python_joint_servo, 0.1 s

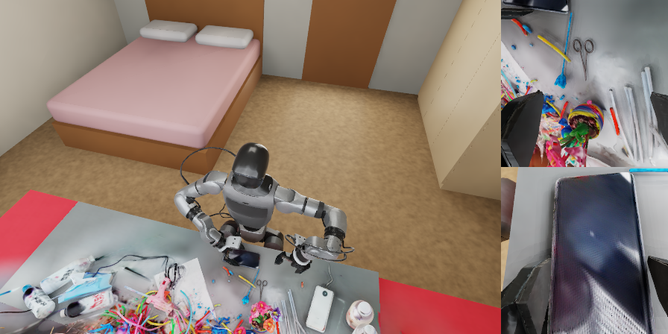R joints -18 -49 54 -32 13 29 29, 126 -8 15, 0 73 -68, 100 0 0, 71. L joints -11 89 6 -6 -3 -75 -71, 187 192 160, 10 -42 -90, -7 90 -43, 80. Camera 664 195 1141, -67 -20 -71, -28 96 0
right.servo_j([-0.308, -0.863, 0.946, -0.560, 0.222, 0.499, 0.511])
right.gripper.move(0.071)
left.servo_j([-0.193, 1.561, 0.106, -0.101, -0.061, -1.311, -1.237])
left.gripper.move(0.080)

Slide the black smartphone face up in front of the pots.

right.servo_j([-0.309, -0.863, 0.946, -0.561, 0.222, 0.500, 0.511])
right.gripper.move(0.036)
